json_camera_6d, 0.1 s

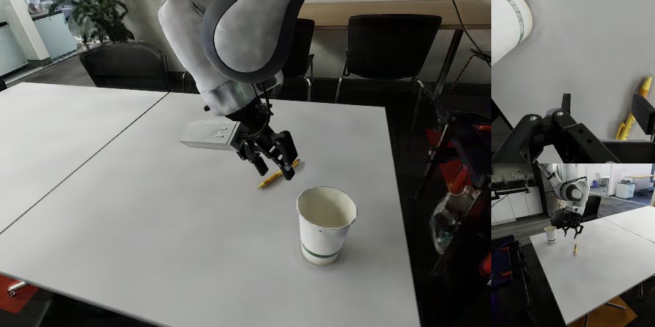R 60 18 561, 46 73 51, -67 -9 73, 65. Camera 427, -7 -79 -61
{"arm": {"position": [0.060, 0.018, 0.561], "rotation": [-0.583, 0.678, -0.448, -0.673, -0.094, 0.733], "gripper": 0.065}}

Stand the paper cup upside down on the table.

{"arm": {"position": [0.096, 0.029, 0.542], "rotation": [-0.639, 0.411, -0.650, -0.707, 0.017, 0.707], "gripper": 0.088}}
